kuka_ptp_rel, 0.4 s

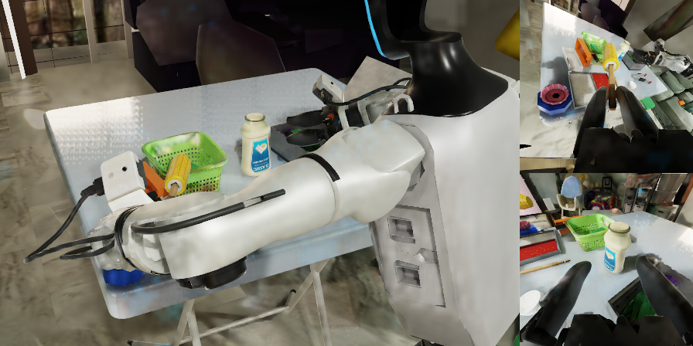R joints -27 -61 15 15 52 6 30, 364 -214 90, 78 52 -35, 55 -83 1, 72. L joints -37 92 -50 -3 -97 2 -42, 289 161 136, 49 -80 -34, -67 -59 44, 9. Camera -261 594 571, 58 -66 -48, -75 -66 0

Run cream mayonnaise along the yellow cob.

R: PTP_REL {A1 -2.22, A2 5.92, A3 0.12, A4 6.99, A5 -1.80, A6 -6.11, A7 1.12}
R: GRIP(72.7)
L: GRIP(0.0)
